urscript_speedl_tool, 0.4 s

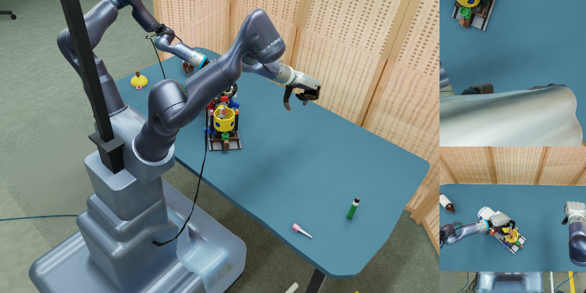R 268 707 947, -8 98 16, 88 0 47, 55, tips -13 84 129, -27 129 150, -30 77 98, -43 78 81, -58 81 72. L 30 794 1103, 8 64 -76, 99 0 11, 25, tips -3 91 117, 15 113 147, 17 78 90, 32 83 76, 51 85 69. Camera 994, 1 69 72, 100 -1 0

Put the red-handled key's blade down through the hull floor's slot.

speedl(in_tool([0.000, 0.000, 0.000, 0.00, 0.00, 0.00]), a=5) # right
rq_move(97) # right
set_thumb([0.000, -0.002, 0.002]) # right
set_index([0.000, 0.000, 0.000]) # right
set_middle([0.000, 0.000, 0.000]) # right
set_ring([0.000, 0.000, 0.000]) # right
set_little([0.000, 0.000, 0.000]) # right
speedl(in_tool([0.015, -0.002, 0.011, 0.00, 0.02, 0.01]), a=5) # left
rq_move(255) # left
set_thumb([0.000, 0.000, 0.000]) # left
set_index([0.000, 0.000, 0.000]) # left
set_middle([0.000, 0.000, 0.000]) # left
set_ring([0.000, 0.000, 0.000]) # left
set_little([0.000, 0.000, 0.000]) # left
